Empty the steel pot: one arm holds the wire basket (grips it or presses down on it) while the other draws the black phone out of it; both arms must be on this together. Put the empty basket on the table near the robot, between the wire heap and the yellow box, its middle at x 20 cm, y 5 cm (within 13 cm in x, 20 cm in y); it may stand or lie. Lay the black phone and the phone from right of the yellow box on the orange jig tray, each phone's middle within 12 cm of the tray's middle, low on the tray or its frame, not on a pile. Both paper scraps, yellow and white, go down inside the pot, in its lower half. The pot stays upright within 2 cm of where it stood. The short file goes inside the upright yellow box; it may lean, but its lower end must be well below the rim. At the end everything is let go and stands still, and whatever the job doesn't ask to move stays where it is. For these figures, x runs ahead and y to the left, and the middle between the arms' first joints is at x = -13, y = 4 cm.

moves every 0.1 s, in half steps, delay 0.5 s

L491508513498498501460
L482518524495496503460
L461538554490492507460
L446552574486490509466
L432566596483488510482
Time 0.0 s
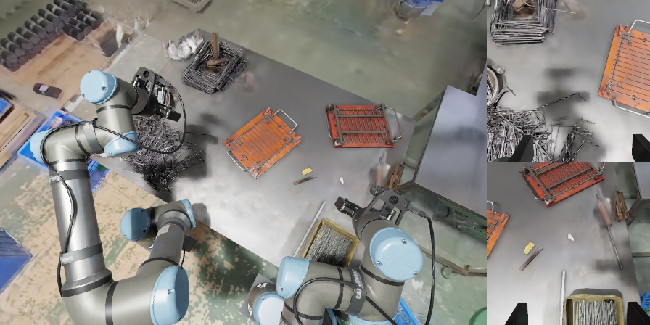C569 R584684285526587543586500449088 L437689370525589539587497450088

L427570603481486511489
L424574606481486511500
L424574606482486513500
L423574604481486511500
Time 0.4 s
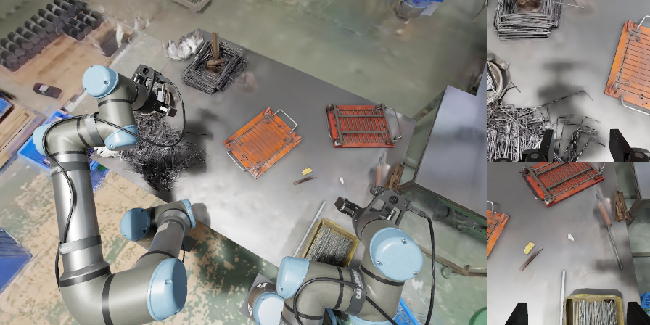C569 R584684285526587543586500449088 L432693375522591536588497453050

L424572606482486513500
L424572606481486511500
L424574606480486514500
L424574606479484512500
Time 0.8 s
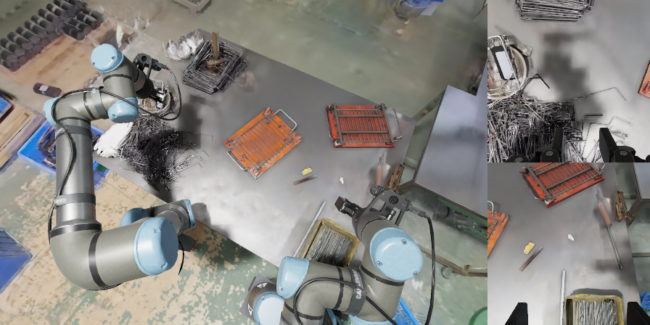C569 R584684285526587543586500449088 L419706394513596526592499461036

L423574604479484512500
L429570597483486510500
L432566591483488510500
L447552571486490509500
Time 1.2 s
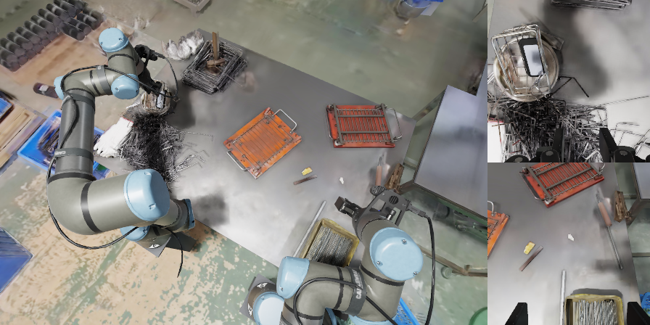C569 R584684285526587543586500449088 L406719413503599515595501469036

L456542558490492507500
L472526535494496505500
L480520527
L489510514496498502500
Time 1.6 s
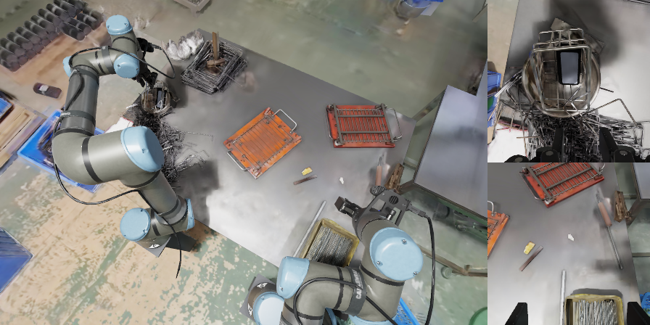C569 R584684285526587543586500449088 L392732431495600503597505477036

L493508510
L495502504
L497502504
hold
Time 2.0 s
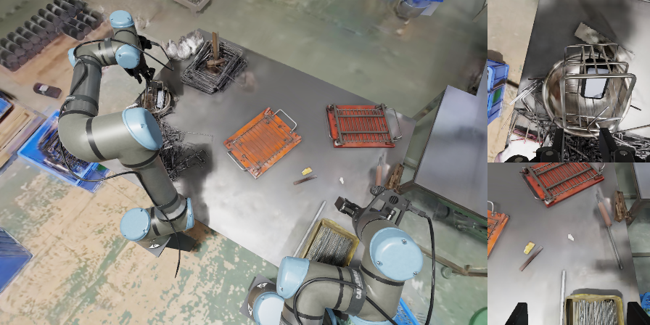C569 R584684285526587543586500449088 L385739441491600496598508481036

hold
hold
hold
L493514510
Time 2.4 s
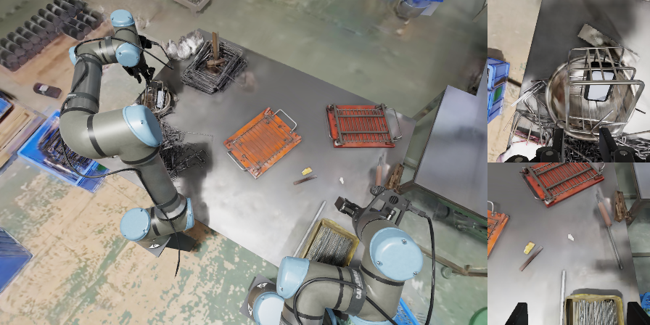C569 R584684285526587543586500449088 L384740442491599495598508482036

L490526516
L483546526501500497500
L481554526
L485558520
L492554511499502498500
L496552502
L496550500
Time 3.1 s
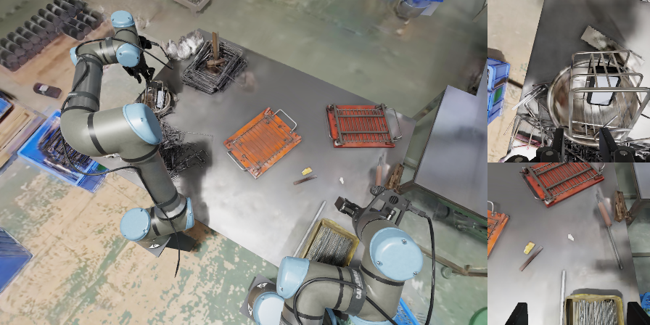C569 R584684285526587543586500449088 L383744445491599495598508482036

L496540497
L498530496
L501520497
L501516497
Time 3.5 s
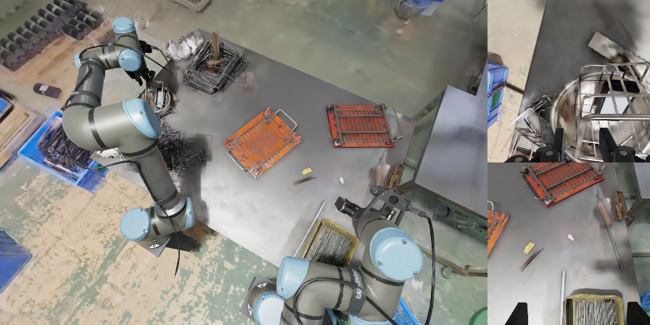C569 R584684285526587543586500449088 L381753447492600496598507482036

L500508500
L500504500
hold
hold
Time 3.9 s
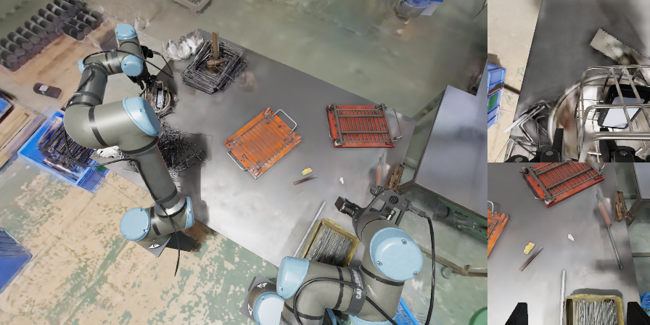C569 R584684285526587543586500449088 L380760447492600496598507481036

hold
L500500500500500500464
L500500500500500500464
L500500500500500500466
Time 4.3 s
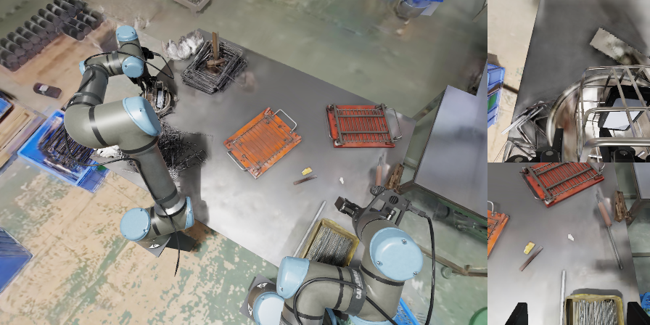C569 R584684285526587543586500449088 L380761447492600495598507481036

L500500500500500500482
L500500500500500500495
L500500500500500500495
L500484500500500500495
L501466502
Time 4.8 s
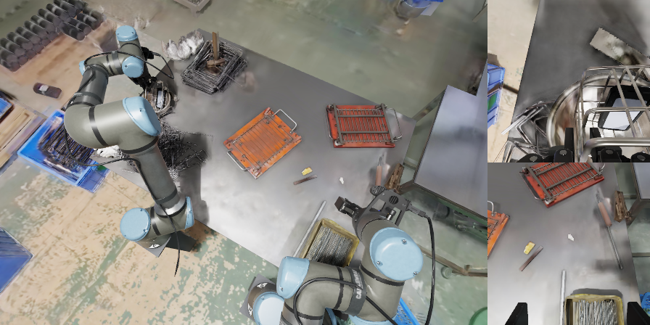C569 R584684285526587543586500449088 L380761447493600495598506481005

L500444504
L502432508
L502408510
L504392509
R487504515504498498460 L520376504504498500495
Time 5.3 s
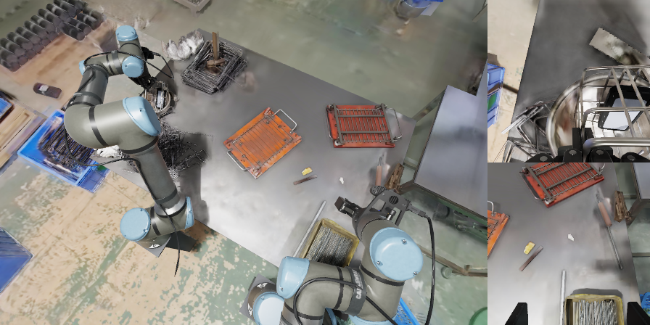C569 R584684285526587543586500449088 L380759447493600495598506481005

R474508530506494499460 L535378499506498499495
R446518565514488498460 L578402483513494499495
R428522587520484495460 L608430472515492500495
R408530611526478494467 L638462455520488500495
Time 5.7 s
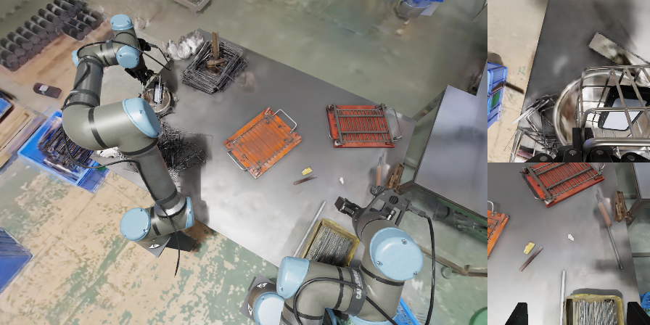C569 R584684285526587543586500449088 L380747448493600495598506481005

R404530616528478494473 L640470454522488499495
R401532619528476494487 L644478450522488499495
R399532620528478494500 L644476453522488499495
R399532620528476494500 L645478452522488499495
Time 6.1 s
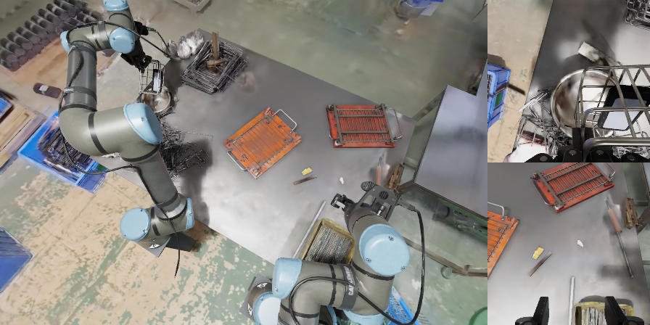C569 R578686292525584549588501453050 L388728447493600499598507484005

R399534620528476494500 L644476453523488498495
R398534621528476494500 L644476450522488499495
R399534620528476494500 L643478451522488499495
R399534620528476494500 L643478451522488499495
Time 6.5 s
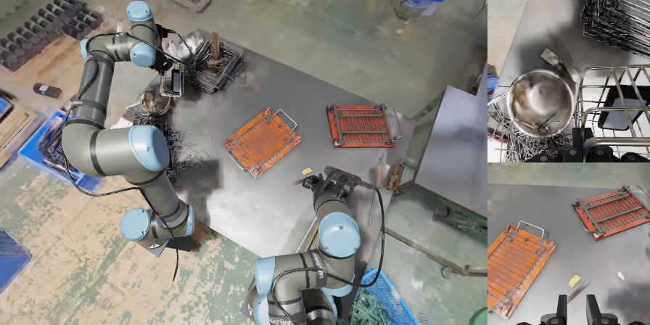C569 R560691313520573566594505466020 L414723439493599512599508492005

R399534620527476492500 L641478452523488498495
R399536620527478492500 L643476451522488499495
R399536620527478492500 L643476451522488499495
R410536624524480495500 L635478454519490498495
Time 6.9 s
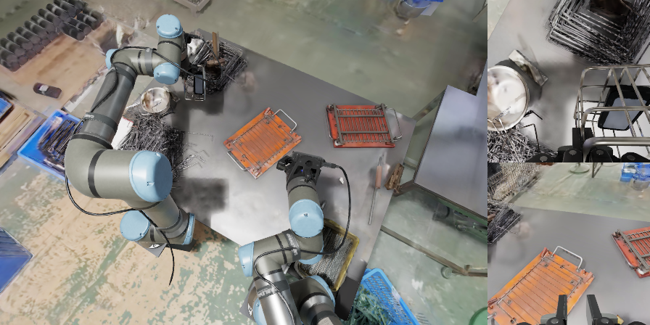C569 R542696335511559580598506482020 L440719431493597524600507501005

R417538629520482495500 L626480459519490498495
R440540632514488496500 L599484467515492500495
R458542632509492496500 L582486473513494500495
R481536610 L552490484508496498495
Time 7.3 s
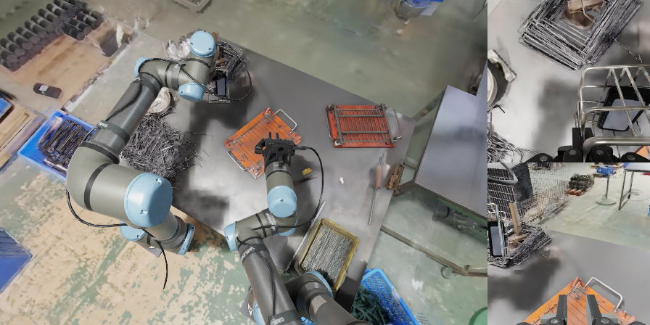C569 R524702357501543590600503497020 L466715422491593536599506509005

R488532592 L539492488506498499495
R496520557 L520494495
R495516542 L514496496504498500495
R499508521 L506496499
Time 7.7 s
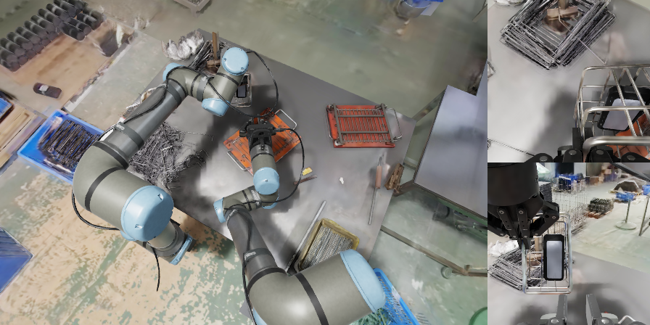C569 R510709380493532594600500507020 L487712415489588546599504515005

R499506516
R501504506
R499504503
hold
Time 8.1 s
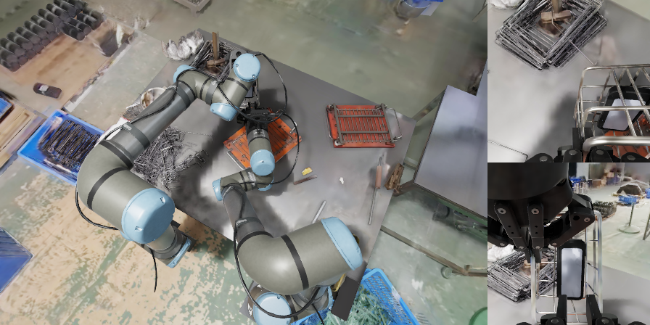C569 R508714396492531595600500508020 L493711413489587548599503517005

hold
R500510513501500502500
R501516526503500501500 L499500498504500500495
R499520545509500500500 L499498498509500500495
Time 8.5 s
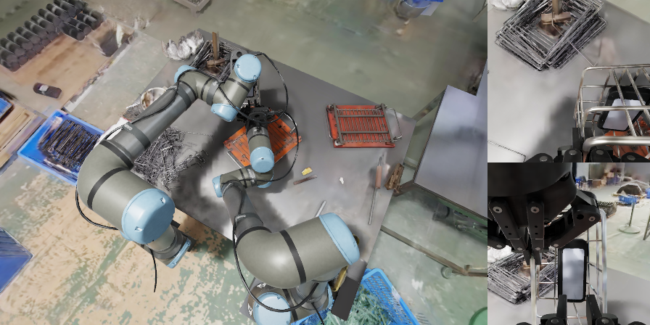C569 R508714398492531595600500508020 L494711413489586549598503517005

R498518552512500501500 L499498498512500501495
R496518557516500501500 L500494500516500501495
R497514554517500503500 L499496498518500500495
R495508546525500502500 L498494496525500502495
R497502537529500502500 L500494496528500503495
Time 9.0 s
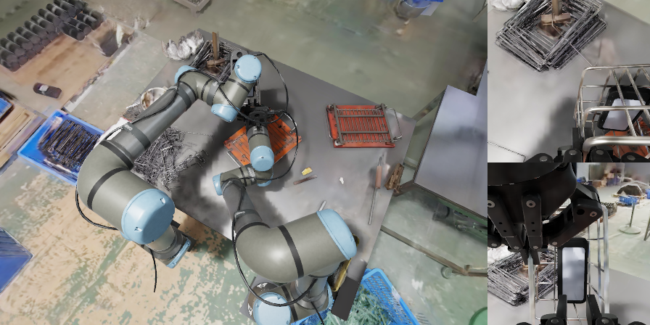C569 R508716401492530595600500508020 L494711413489586550598503517005

R498498523534500502500 L500492496533502504495
R500496513535500504500 L500492496535502504495
R501494506535500504500 L500494496537500503495
R501494506535500504500 L500494496537500503495
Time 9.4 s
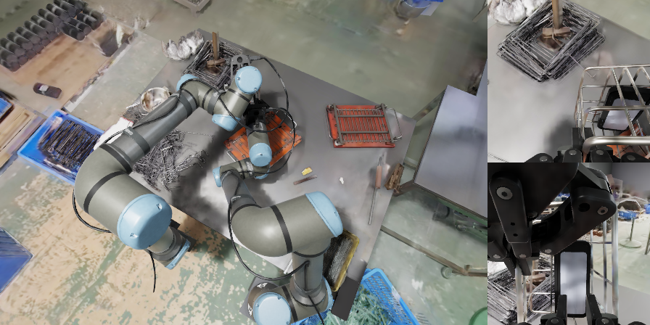C569 R507719411492520598600500508020 L494710413488580559598501518005

R500494504528500503500 L500498496528500503495
R500496504521500501500 L498500496520500504495
R501498502509500500500 L499502498510500502495
hold
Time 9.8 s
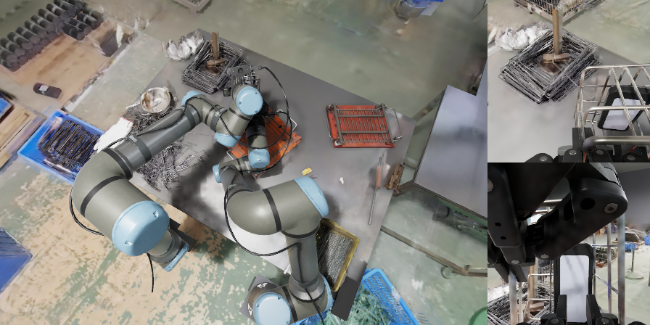C569 R507718415491499600600500509020 L494709412487566574598500517005

hold
hold
hold
hold
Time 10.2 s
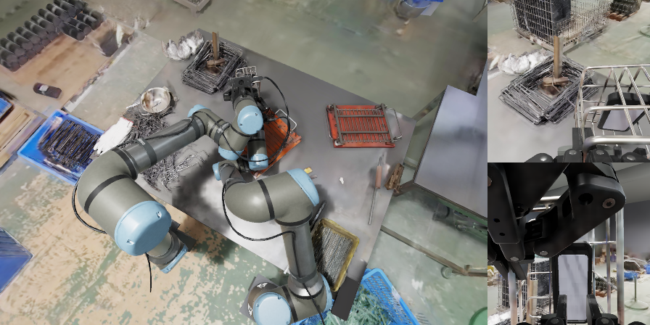C569 R507717415492482598600500509020 L494708411486552584598498517005

R500506496497500499500 L501502502496500500495
R499510489493500499500 L501502502494500501495
R501516478484500499500 L501498502488500499495
R502514471479500499500 L501496502488500497495
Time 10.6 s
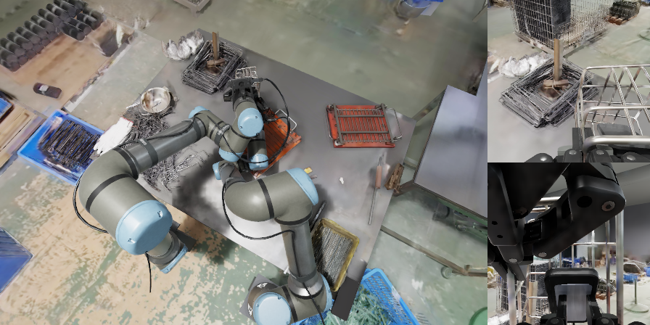C569 R507717415492482598600500509020 L494708411486551585598498517005

R503518468475500498500 L499496503483500497495
R503520468472500497500 L499498503481500498495
R502522471466500498500 L499498503479500497495
R502524471463500497500 L500498504476498496495
R502524471461500496500 L500500504474498497495
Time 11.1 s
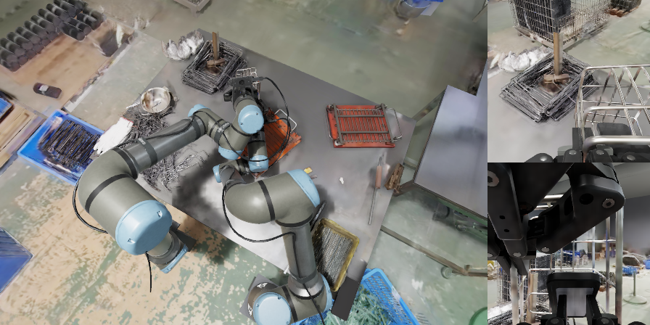C569 R507720412491490599600500509020 L494709411486557581599499517005

R502526471461500496500 L500498504474500497495
R502526475463500497500 L499500503477500498495
R499528478466500498500 L499500503477500498495
R499528478471500498500 L501500502479500499495
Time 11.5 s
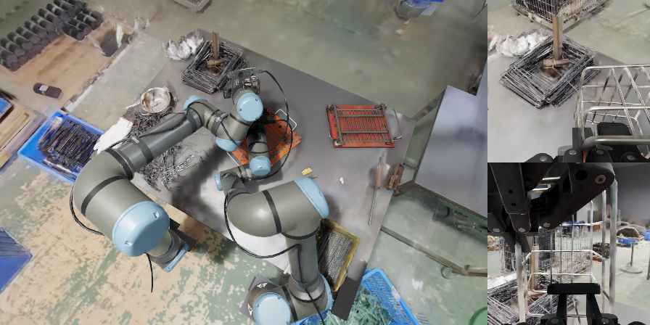C569 R508724408491507599600500509020 L494710412487566574599500517005

R501528478472500497500 L501502502479500499495
R502522481477500498500 L501502502486500498495
R502514486479500499500 L499500503490500498495
R503504492485500500540
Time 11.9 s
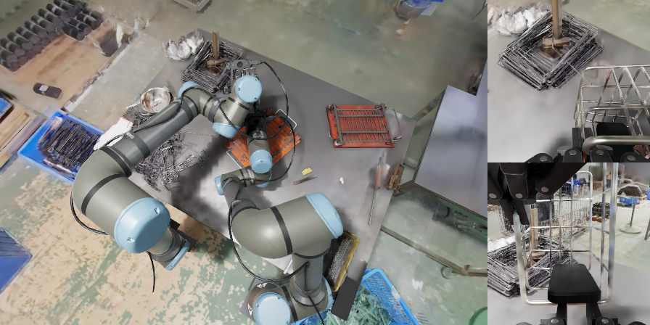C569 R508730403492532595600500509020 L494710412488577562598501517005

R501498497488500499540
R501496502491500500540
R501494502490500498540
R500488504491500500533
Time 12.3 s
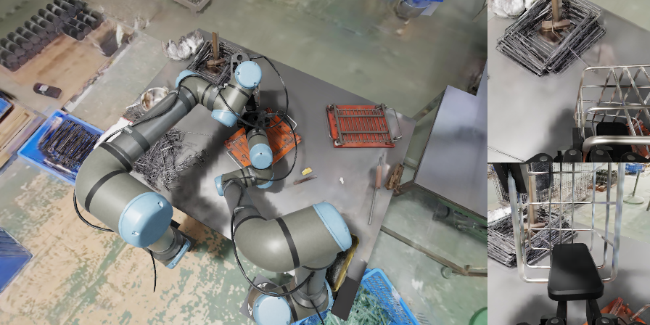C569 R508735399493548588600500509020 L494711412489584553599503517005

R499482507494500501520
R499474512496500502507
R498468514
R500468513497500499500
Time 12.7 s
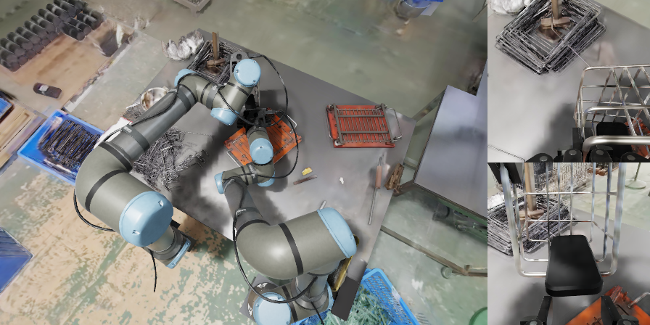C569 R509736399493555583600500509054 L494711412489585552599502517005

R500474509
R500484504
R499492503
R500496500
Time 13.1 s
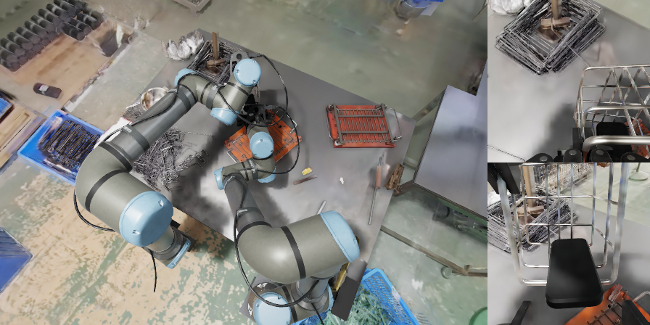C569 R508734400493558581600500509081 L494711412489585552599502517005

hold
hold
R497498499500500500460
R493498499500500500460
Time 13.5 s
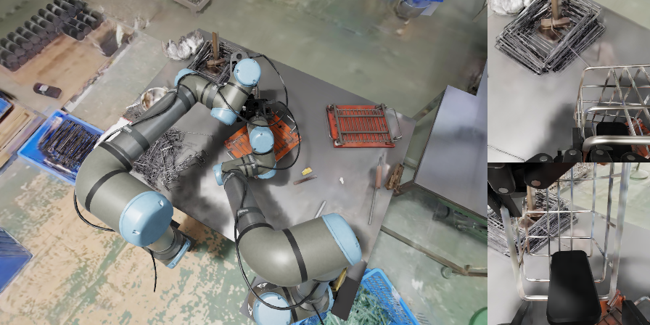C569 R508730402493559580600500509081 L494711412489585552599502517005

R494498501500500500460
R496498500500500500460
R500498500500500500460
R500498500500500500460
R499492489500500500460
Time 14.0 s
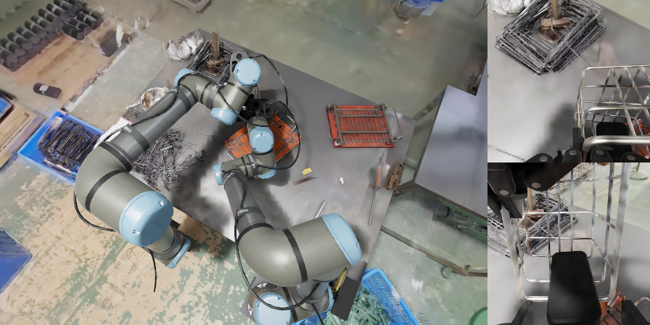C569 R508730402493559580600500509071 L494711412489585552599502517005

R500484476
R500478462
R500478458
R503476437
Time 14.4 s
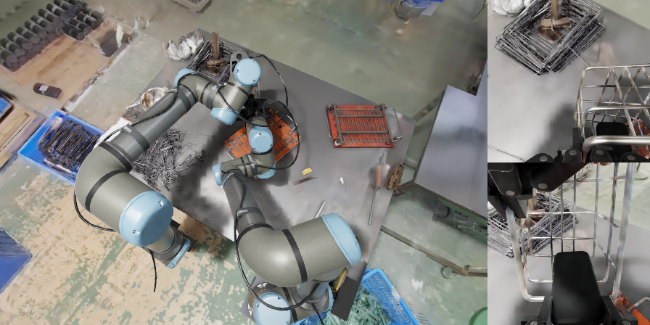C569 R508730402493559580600500509046 L494711413489585552599502517005

R506474418
R509472401
R509474401
R511502420503490501490
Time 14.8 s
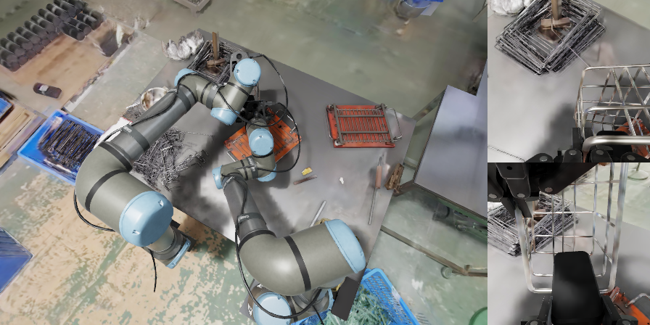C569 R508727397493559580600500509046 L494711413489585552599502517005

R513528443503482501490
R517580479505466502490
R520610500506456504490
R525642515508448503490
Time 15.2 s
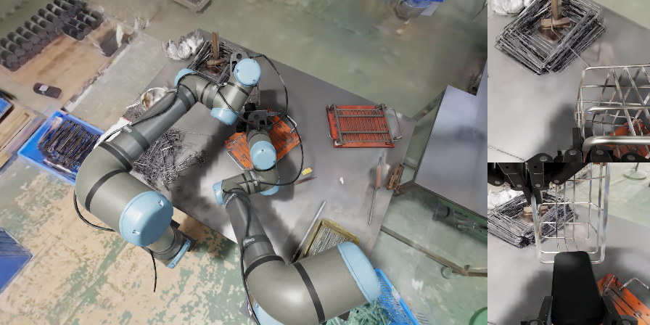C569 R509723383493559580600500509046 L494711413489585552599502517005

R523644516508446503490
R522648514508446503490
R522644514509448505490
R515630508506464504490
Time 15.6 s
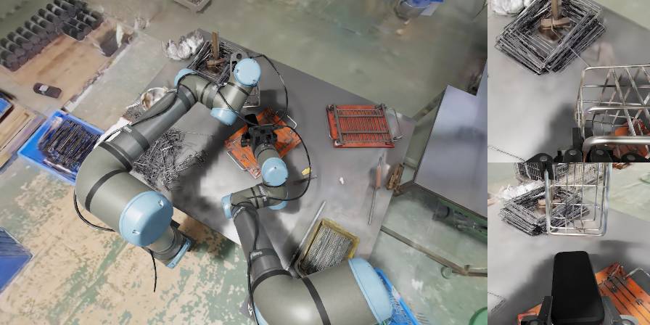C569 R511729374481557580597501523046 L494711413489585552599502517005

R510614507503480501490
R503582501
R503562501
R500540500
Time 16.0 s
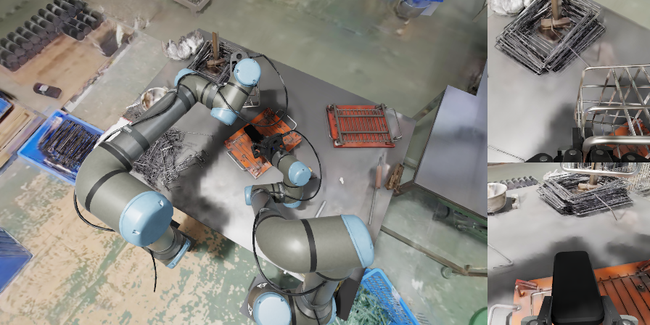C569 R516758376451552570582501557046 L494711413489585552599502517005

R500532500
R500520500
R500514500
R500508500
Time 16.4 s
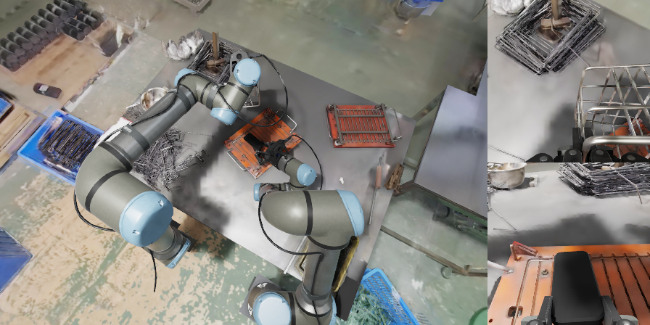C569 R517774377444550566577500564046 L494711413489585552599502517005

R500504500
hold
hold
hold
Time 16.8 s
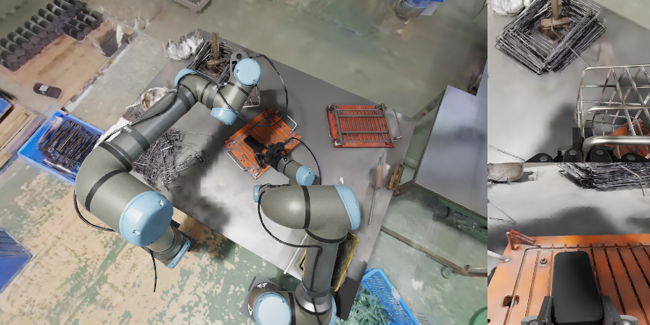C569 R517779377444550566577500564046 L494711413489585552599502517005

R500502500500500500522
R500502500500500500522
R500502500500500500522
R500502500500500500515
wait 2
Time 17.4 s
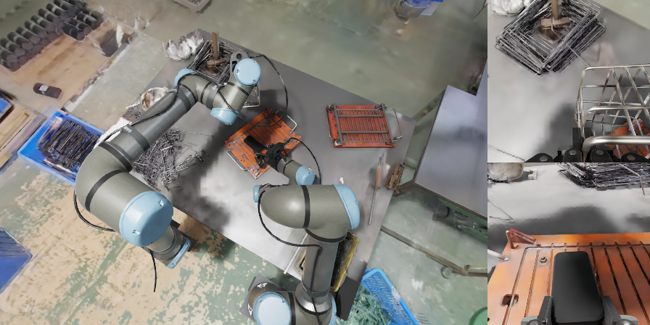C569 R517779377444550566577500564046 L494711413489585552599502517005

hold
hold
R507482492 L495510485493500499495
R513464485 L489518468487500500495
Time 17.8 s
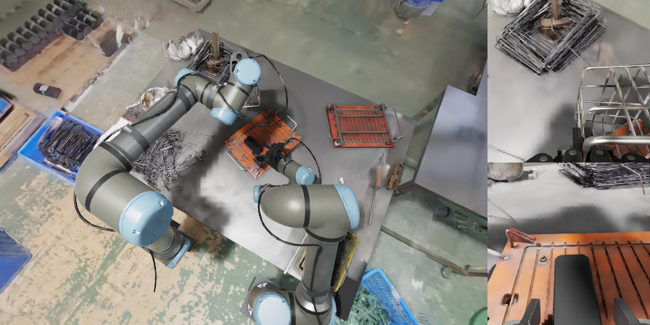C569 R517780377444550566577500564068 L494711413489585552599502517005

R531426463 L474536430472500497495
R542402447498502501500 L465548406463498497495
R563408413491512500520 L454560382452498496495
R574432390482520500520 L452564374447498496495
R587460369474526497519 L450566369445500495495
R588468368472526497506 L452568368445500495495
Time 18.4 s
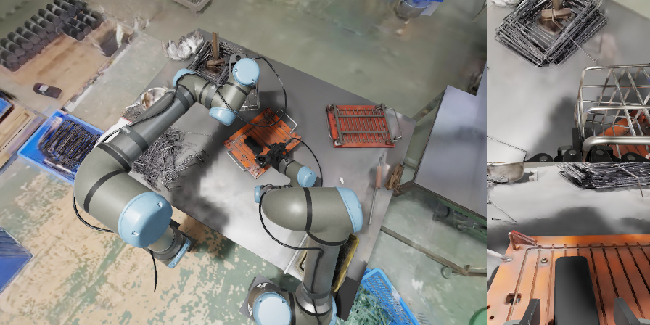C569 R518776375444551566577500564068 L492713409489588547599503517005

R588476366471528496500 L452568368445500495495
R588476366472530497500 L452566368443500496495
R587476364471532496500 L452566368442500494495
R589476364471532498500 L452566368445500495495
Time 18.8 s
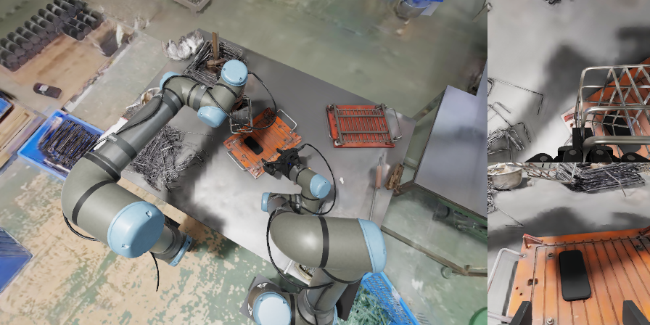C569 R530762359450556566581505558085 L485724388491598519598506516005

R587476364470530497500 L452566368445500495495
R588478362471530498500 L452564368445500495495
R586478363470530497500 L454570378449500495495
R588478362470532497500 L457576383454500495495
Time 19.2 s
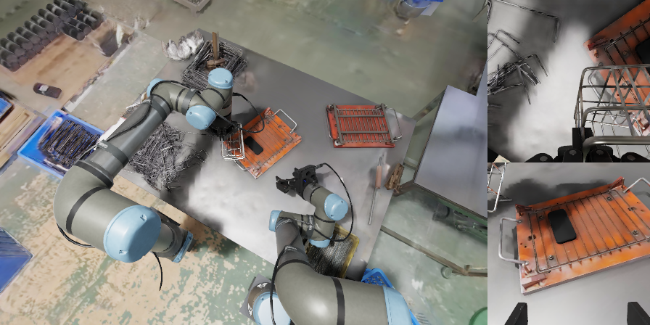C569 R548757332464570562592513538088 L475738361494598479599509513005

R587476364470532497500 L471586423471500498495
R589476364470532497500 L484592457482500500495
R589476364470532497500 L495580489
R586476363470530497500 L497564495
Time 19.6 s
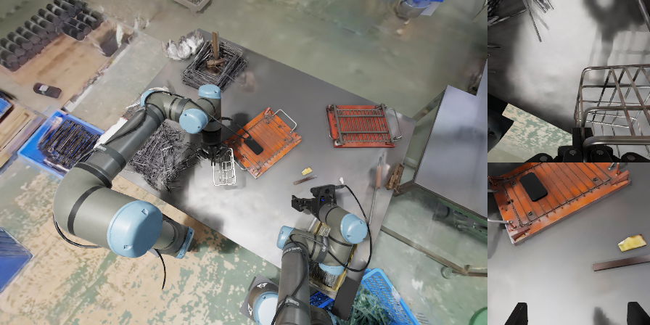C569 R564753307477582553597517517088 L466750337498585447599509510005

R586476363470530497500 L500540500
R586476363470530497500 L500532500
R589476364470530497500 L499518498
R586476363470530497500 L499512498
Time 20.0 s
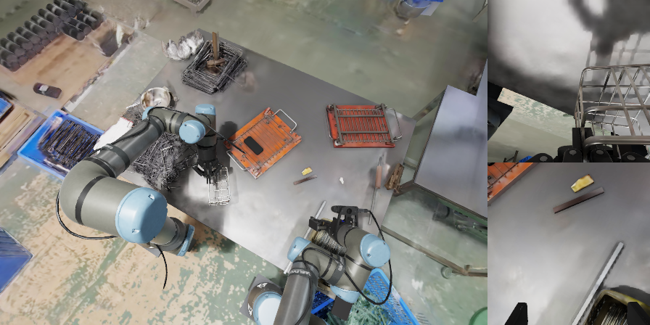C569 R577750285487590541599516497088 L462764327498577436599510509005

R582478369472528497500 L499506498
R579478372472526497500
R565482394479522499500
R554486413482518500500
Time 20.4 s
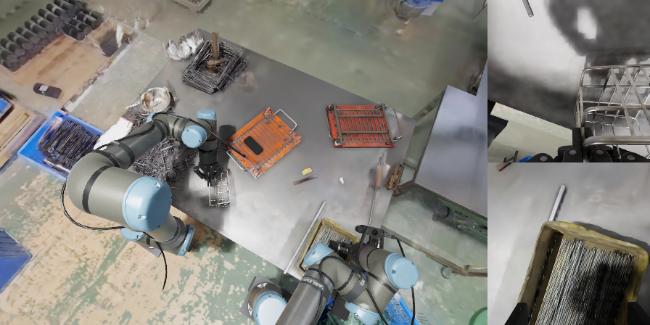C569 R593746260495597524596511475088 L462771327498576435599510509005

R534492445488512499500
R526494461491508500500
R512496479
R508498485
